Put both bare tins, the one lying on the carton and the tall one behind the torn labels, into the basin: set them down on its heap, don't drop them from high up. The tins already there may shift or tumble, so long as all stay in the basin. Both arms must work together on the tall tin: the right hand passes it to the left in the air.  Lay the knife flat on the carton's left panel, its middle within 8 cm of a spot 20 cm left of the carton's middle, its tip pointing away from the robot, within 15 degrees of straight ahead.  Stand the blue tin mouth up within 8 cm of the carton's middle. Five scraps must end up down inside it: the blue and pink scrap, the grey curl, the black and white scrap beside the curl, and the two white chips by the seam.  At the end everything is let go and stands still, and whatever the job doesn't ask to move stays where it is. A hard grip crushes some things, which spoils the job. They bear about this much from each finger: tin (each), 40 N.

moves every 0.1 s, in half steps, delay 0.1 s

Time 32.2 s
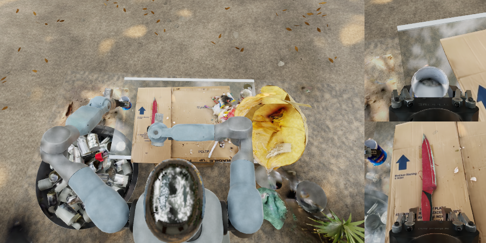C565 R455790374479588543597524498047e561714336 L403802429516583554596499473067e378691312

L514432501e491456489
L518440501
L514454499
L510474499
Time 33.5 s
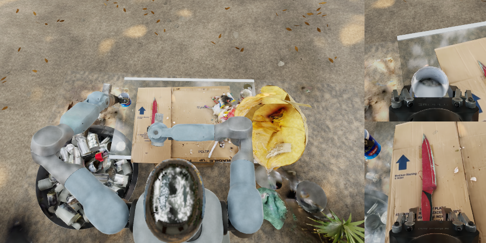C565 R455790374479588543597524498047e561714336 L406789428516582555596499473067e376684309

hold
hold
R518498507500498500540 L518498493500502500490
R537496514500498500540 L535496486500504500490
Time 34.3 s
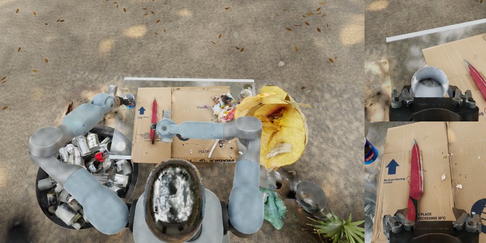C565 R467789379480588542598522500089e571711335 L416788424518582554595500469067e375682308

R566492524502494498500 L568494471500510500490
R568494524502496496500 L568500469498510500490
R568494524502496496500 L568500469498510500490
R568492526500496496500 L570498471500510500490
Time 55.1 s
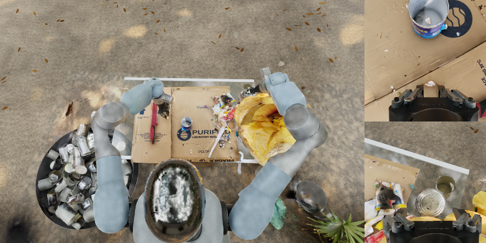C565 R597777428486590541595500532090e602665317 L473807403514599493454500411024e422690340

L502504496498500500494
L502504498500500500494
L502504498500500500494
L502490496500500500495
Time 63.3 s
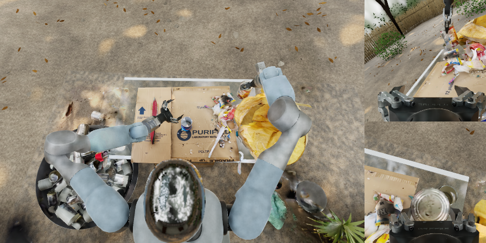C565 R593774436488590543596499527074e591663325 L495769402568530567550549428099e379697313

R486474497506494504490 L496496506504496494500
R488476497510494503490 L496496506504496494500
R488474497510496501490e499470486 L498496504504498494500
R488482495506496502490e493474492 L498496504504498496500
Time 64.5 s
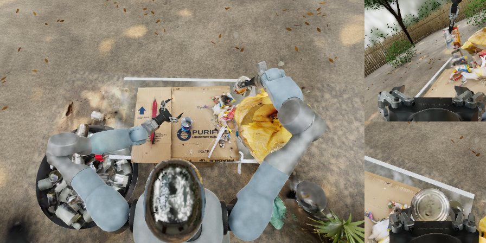C565 R586763435481583552593499535074e594653318 L494767404568519571557548433099e379701312

R506500498
R504500500 L500496502
hold
hold
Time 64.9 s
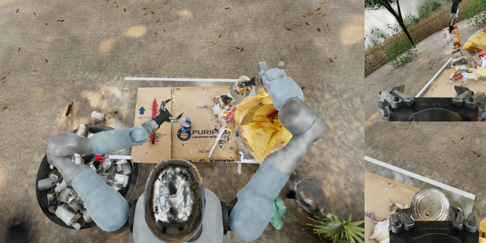C565 R586762435480583552593500536074e595653318 L494767404568519571557548433099e379701312

hold
hold
hold
hold
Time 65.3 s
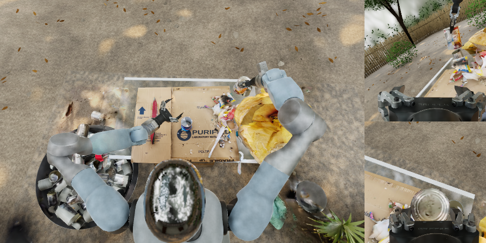C565 R586763435480583552593500536074e594653318 L494767404568519571557548433099e379701312

R480500501502496502490e496498502
R422504501506484506490e488498507
R345512490511468511490e477498514
R280516472513454519490e467498520
R250516444514448523490e463500522
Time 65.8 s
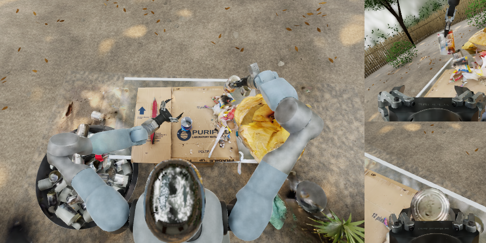C565 R566762436467577554587502550074e591652320 L494767404568519571557548433099e379701312

R250512422512448525490e463500522
R271504407510452525490e465502520
R322500411507462522490e471502516
R392500435503476514490e483500509
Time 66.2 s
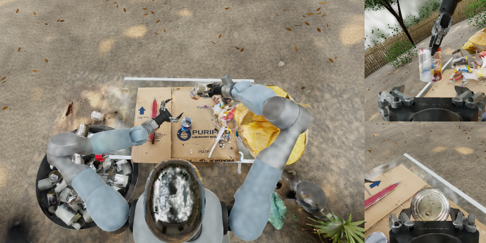C565 R519762422438564545564508576074e584652324 L494767404568519571557548433099e379701312

R456504467500490504490e492502505
R489504491
hold
hold
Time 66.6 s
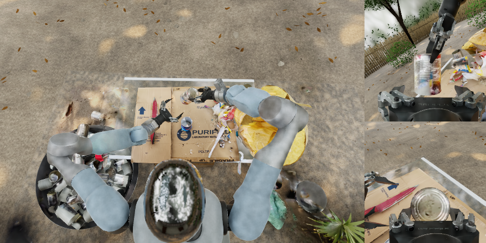C565 R510763416433561541558510581074e582652325 L494767404568519571557548433099e379702313

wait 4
L511504515500500498500
L522506529498500496500
L535510544
L541510551498500496500
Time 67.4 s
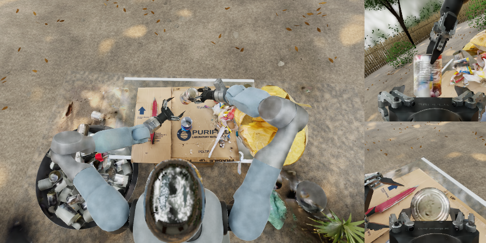C565 R510762416432561541558510581074e582652325 L497768407568518571558546433099e382703316

L544512553
L541514551
L533512540
L524508528
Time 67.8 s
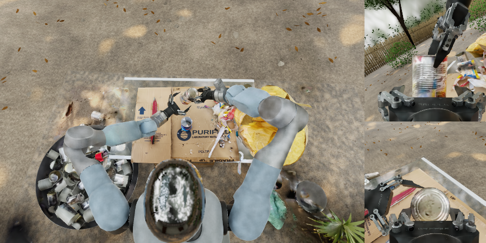C565 R510762416432561541558510581074e582652325 L505770417568517571559545432099e390706322

L509506515500500500492
L502502506500500500492
L500502502500500500485
L500502500500500500485
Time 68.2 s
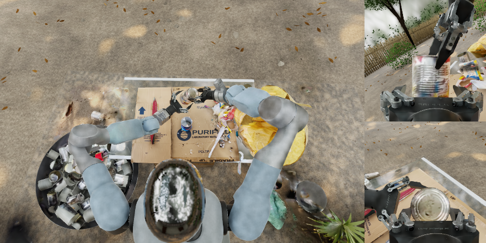C565 R510763416432561541558510581074e582652325 L507771420568517571559545433090e394707324

L500502500500500500485
L500502500500500500485
L500500500500500500485
L500500500500500500485
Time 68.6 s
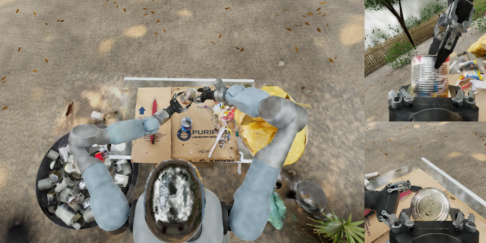C565 R510762416433561541558510581074e582652325 L508771420568517571559545433075e394708324

L500500500500500502485
L500500500500500502492
L500500500500500500492
L500500500500500500492
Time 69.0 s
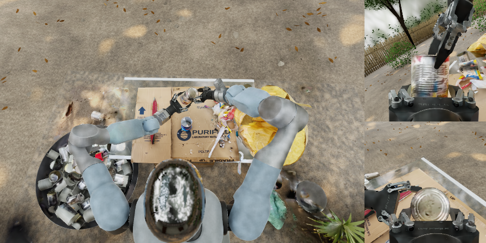C565 R510762416433561541558509581074e582652325 L508771420568518571559545433074e394707324

hold
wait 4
R500500500498498500525
R500500500498498500525
R500500500500500500522
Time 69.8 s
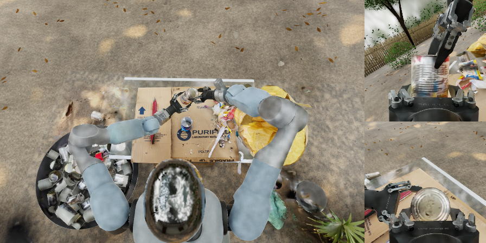C565 R510763416432561540557510581083e582652325 L508771420568517571559545433074e394707324

R502498504502502500508
R508484499
R516472497
R524458492
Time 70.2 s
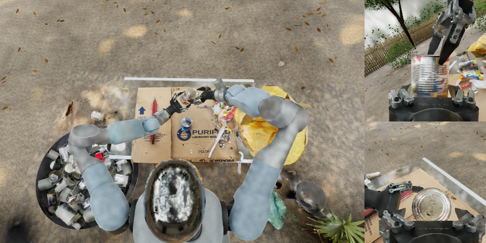C565 R511760415432561541558510581098e583650323 L508771420568517571559545433074e394707324

R525456488
R518466493
R514474495
R514478493
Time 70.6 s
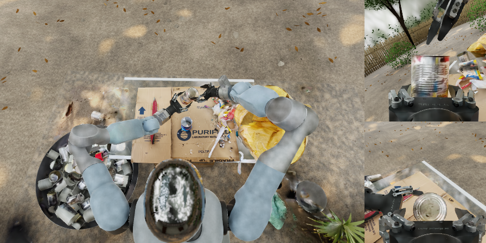C565 R514753414432561541558510581098e586646319 L508771420568517571559545433074e394707324

R516476495
R512480495
R510486495
R508488495
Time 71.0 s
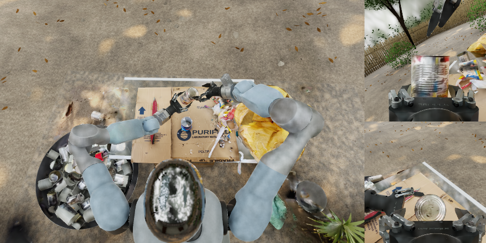C565 R516749413432561541558510581098e587644317 L508771420568517571559545433074e394707324

R508490495
R508490497
R508490497
R508490497
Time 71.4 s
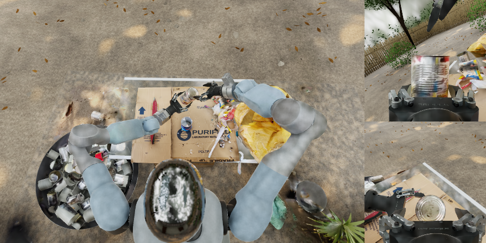C565 R517747412432561541558510581098e588642315 L508771420568517571559545433074e394707324

R506492498
R504498500
hold
hold
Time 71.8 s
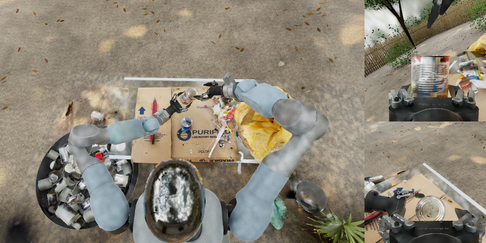C565 R518746412432561541558510581098e589641314 L508771420568518571559545433074e393707324

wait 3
L488502505498498500490e496498498
L453504517496488500490e483496489
L402508532492476499490e464490474
L350510542486466497490e447484461
L304514543484456497490e434478446
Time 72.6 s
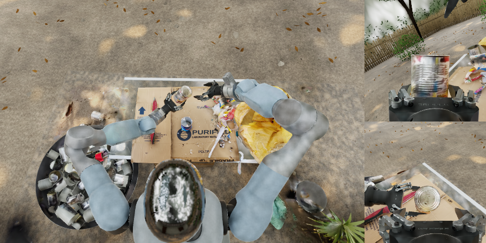C565 R518746412432561541558510581098e589642314 L494773424559521578567541438074e389706321

L262516534482446497490e425476431
L230524510476438496490e420474415
L204526481474432494490e417470397
L192524446473428492490e420466383
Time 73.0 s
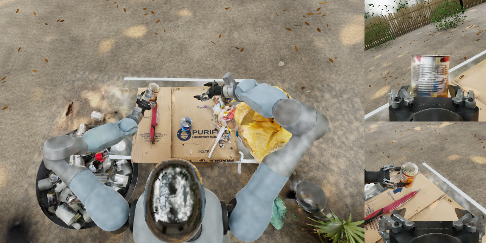C565 R518746412432561541558510581098e589642314 L442778429524534591588531465074e374701306

L191528404471426488490e427466368
L200532359469424486490e436466356
L224534320467424482490e450466345
L262532287468426478490e465468338
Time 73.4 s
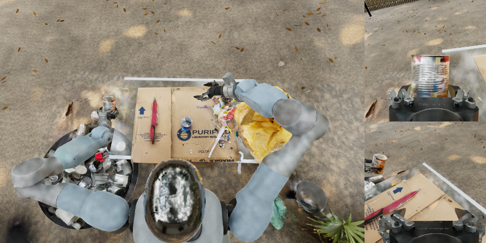C565 R518746412432561541558510581098e589642314 L378786406479554581597520512074e360694279

L302530264470428476490e481472335
L349534247470432472490e497474336
L399532246472436470490e514478341
L444526253476440468490e528486346
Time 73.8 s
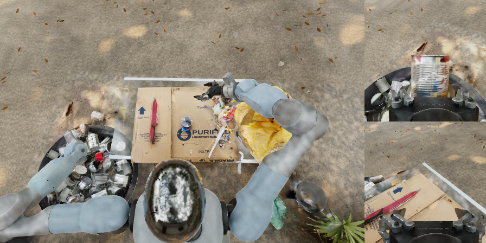C565 R518746412432561541558510581098e589642314 L339794357456576548582511557074e357689246

L485520274480448465490e539488357
L513516295482454467490e547490369
L533508327486460469490e551494384
L547506359492466470490e554496400
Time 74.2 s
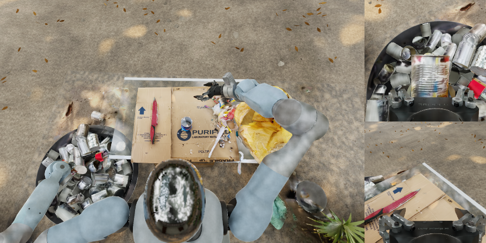C565 R518746412432561541558510581098e589642314 L336799310464592518557506582074e365686218

L549502389494472474490e551498417
L549498415497480478490e544498435
L538496443499486484490e533498454
L522496468499492492490e520500473
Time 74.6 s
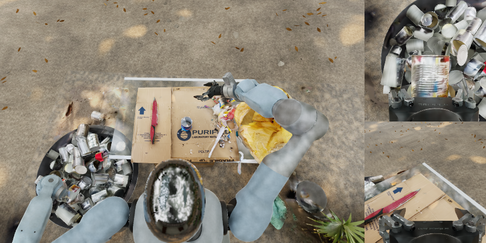C565 R518746412432561541558510581098e589642314 L346800288479597509542501591074e374686203

L509498489e507502489
L504498502
hold
hold
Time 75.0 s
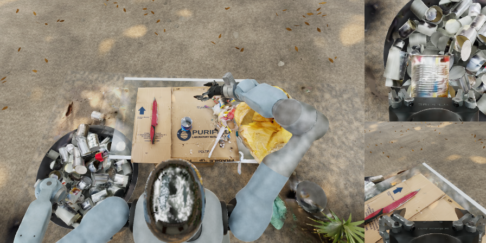C565 R518746412432561541558510581098e589641314 L347799286481598508539500592074e376686200

hold
R509512487496502496460 L486512505502502502490
R518524475493504492460 L470526508502504506490
R525534460489508489460 L454540509505506508490
R529540452487508487475 L447544512505506508490
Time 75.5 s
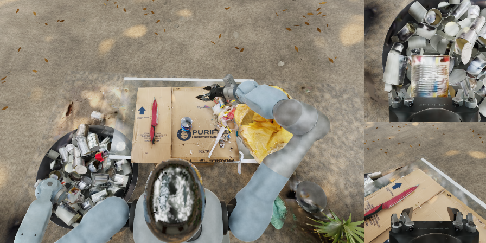C565 R521749409436565540560510579064e589640313 L344803287478597510542500591074e375686201

R529540450487508487487 L440548506505504510490
R529542450487510487495 L441548510505506510490
R529542448487510487500 L442550506505506510490e478504532
R529542446487508487500 L441548510505506510490
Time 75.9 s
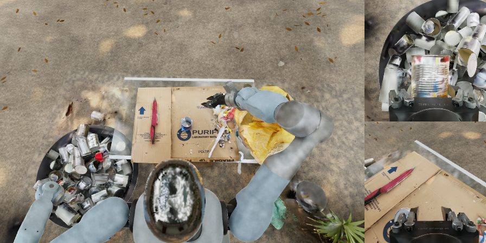C565 R528759398446575538568511573046e588636310 L331813290472595516547499588074e371689207

R531542448487508485500 L442548504505506510490
R529542450487508485500 L440548506505506510490
R529542450487508487500 L440548506505506510490
R531542450487510487500 L438548508505506510490
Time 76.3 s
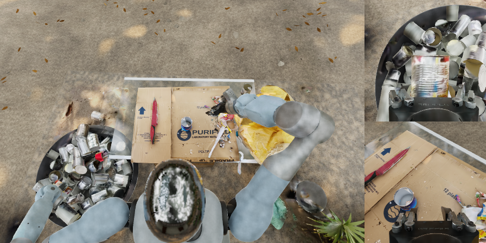C565 R535768389457584534573510568046e586634309 L320822293467592522552498586074e366691214

R531542448487510485500 L438548506503506510490
R529542448487508485500 L438548506503506512490
R529542448487508485500 L440550508505506510490
R531544450487510487500 L444552506505506510490
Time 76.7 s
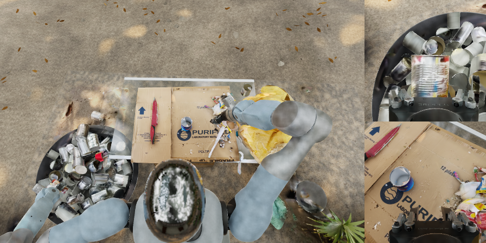C565 R542776379469590529579508561046e583633310 L310832295462589526556499583074e362695224

R529544448487508487500 L450558503503504508490
R533546448485508485500 L460564503500504506490
R529542450487508485500 L468566504
R529540452487508487500 L476568506
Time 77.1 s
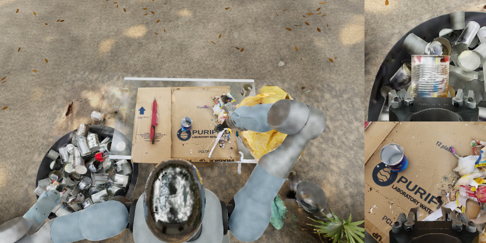C565 R548784371478595523583505556046e580633312 L303843296460587528558500582074e360701233

R525536454487508489500 L485564509
R523534460489508489500e505514510 L489558509e534596474
R520530467491506491500e511514507 L491540509e534580472
R512524469494504494500 L490528503
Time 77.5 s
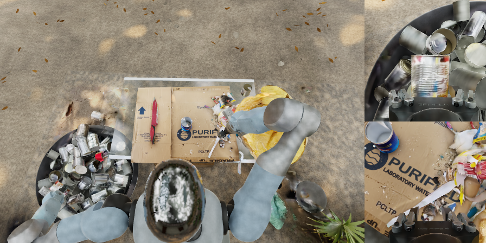C565 R554791363488598517586502550046e579635314 L301856296460587528559501581074e363717232

R510518475496504494500 L490508507502498502516
R509516479496504494500 L496502504502500500516
R507514484 L498500500500500500513e519526479
R505510488496500498500e510508501 L498500498500500500505e522530474
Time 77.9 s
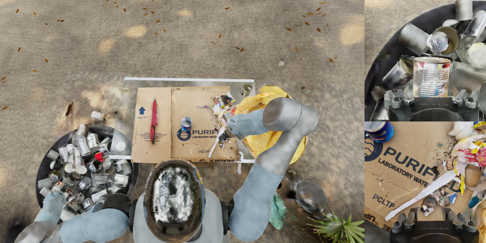C565 R556794359492599514588501548046e579636316 L300858297459587529558501581086e366722230

R505508490 L504482496
R502504496498502498500 L508464493
R502504496 L517448487
R500504496 L521438485
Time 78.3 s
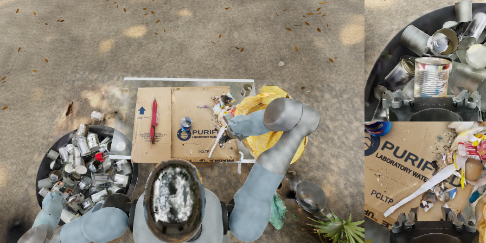C565 R557796357493599511588500547046e580638316 L302853295459587529557500582089e367719225

R502506494500500498500 L519432487500502500510
R503506492 L519432489500502500510
R502504494 L515430489500502502507
L511432491
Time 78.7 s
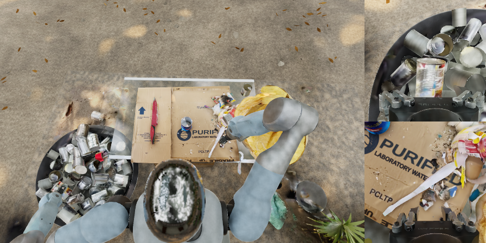C565 R558797356494599511588500547046e580638317 L306840293460587529557500582098e366708219

L504452494
L502458494
L499458492
L498458494
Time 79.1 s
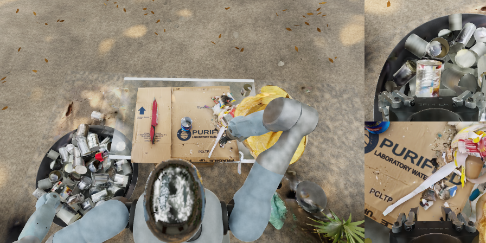C565 R558797356494599511588500547046e580638317 L308833292460587529558499582098e367703214

L496462496
Re510504497 L494470496
Re510504497 L492476495
R496500500 L492476495
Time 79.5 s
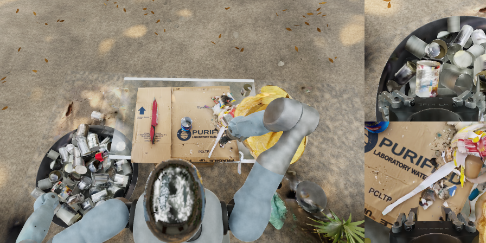C565 R558797356495599511588499547046e581638316 L310829291460587529558499582098e368700211

L490476497
L490476497
L490476497
L490476495
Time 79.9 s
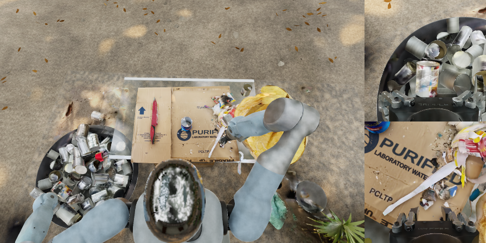C565 R558797356494599511588500547046e581638316 L310826291460587529557499582098e369699210

L490480497
L488484497
L488486497
L486488495
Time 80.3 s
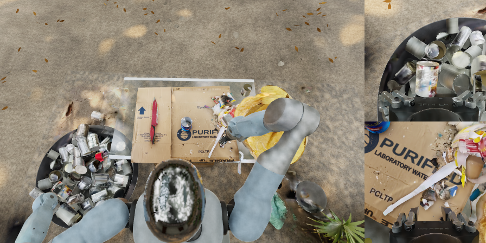C565 R558797356494599511588500547046e581638316 L311825291461587529558499582098e370698209

L486488495
L490492497
L494494498
L496498498
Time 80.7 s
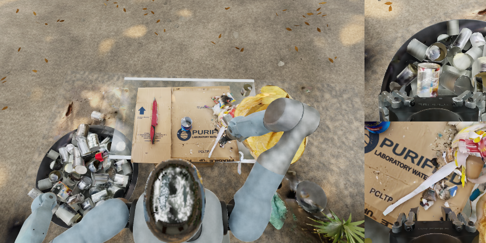C565 R558797356494599511588500547046e581639316 L309824291460587529558500582098e370698208

hold
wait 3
R495512508
R491522519498498500500
R488536525498496498500
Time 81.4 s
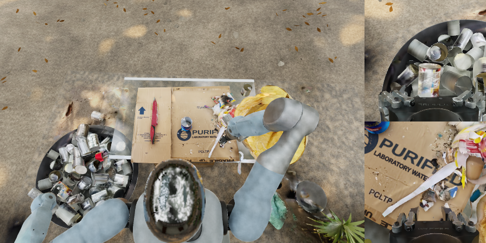C565 R557799357494599511588500547046e580641318 L309824290459587529558500582098e370698208

R488544531500496498500
R491540517
R498532506
R500524502
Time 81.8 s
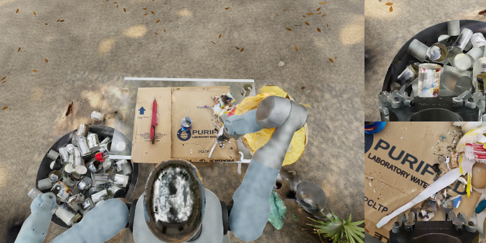C565 R555806361495599510587500549046e578647323 L309824290459587529558500582098e370698208

R500518500e510518505
R498510502e512512501
R498506500
R500506500500500500494
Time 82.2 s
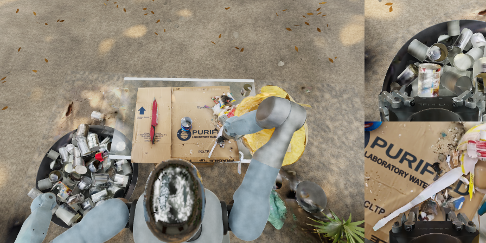C565 R556809361495599510587499549046e580650325 L309824291459587529558500582098e370698208

R500506500500498502494
R498506498500498502488
R496506498500500502488
R496506498500500500488
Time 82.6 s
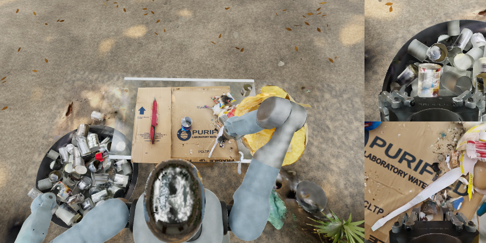C565 R556809361495599511587499549037e580650325 L309824291459587529558500582098e370698208

R500504498500500500488
R500490498500500500488
R500476498500500500488
R498454500500500500504
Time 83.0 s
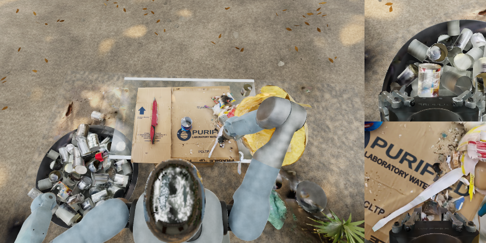C565 R555808361495599511587499549033e580649324 L309824291459587529558500582098e370698208

R496444500
R494440502
R492442501
R494454502
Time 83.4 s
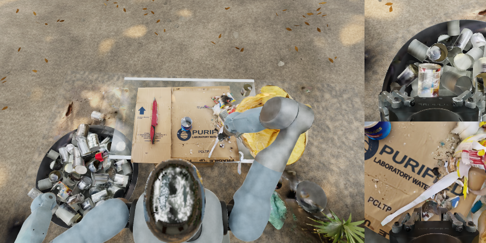C565 R555798362495599511587499549033e580642319 L309824291459587529558500582098e370698208

R494466502
R496482500
R496492498
R498500496
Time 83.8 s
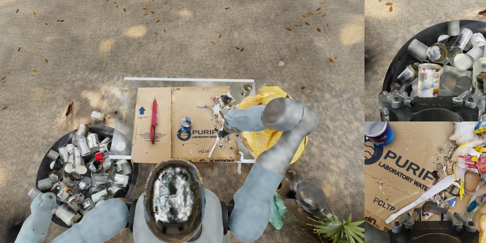C565 R554792362495599511587499549033e580637316 L309824291459587529558500582098e370698208

hold
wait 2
R480498507500490500500
R465496516500478500500
R450494529500468500500
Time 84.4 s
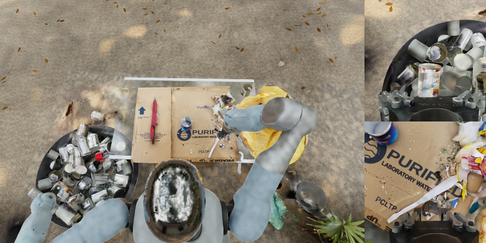C565 R550792363494599510583500556033e577637317 L309824291459587529558500582098e370698208

R444494534500464498500
R440492536500460498500
R440492536500460500500
R442494538500462500500
